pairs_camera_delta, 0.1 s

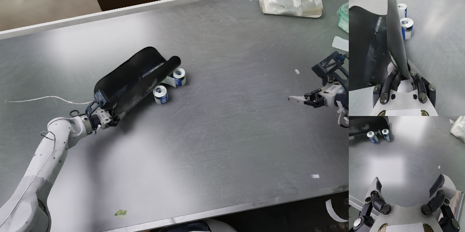R 390 -89 681, -42 -34 84, 81 -55 18, 126. L -207 -17 926, 78 -33 54, 58 70 -42, 7. Camera 874, -9 -45 -89

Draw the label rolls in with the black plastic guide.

L: position x=+10 y=+11 z=-1 rotation rx=-0.4 ry=+0.6 rz=+2.0 grip=-7
